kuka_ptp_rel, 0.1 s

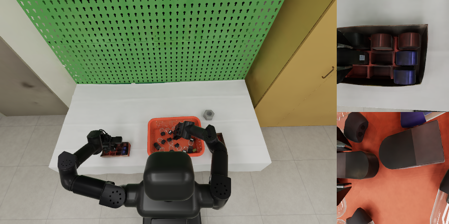R joints -75 -13 115 -60 127 -26 -35, 516 -31 27, 3 37 -93, -100 8 0, 46. L joints -103 77 -135 -98 9 18 -54, 385 475 101, 1 0 -100, -100 -3 -1, 22. Camera -89 -21 1403, 53 3 -85, 1 -100 -2

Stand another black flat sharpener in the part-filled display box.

R: GRIP(45.9)
L: PTP_REL {A1 0.10, A2 -0.07, A3 0.01, A4 0.09, A5 0.03, A6 -0.03, A7 0.06}
L: GRIP(0.0)
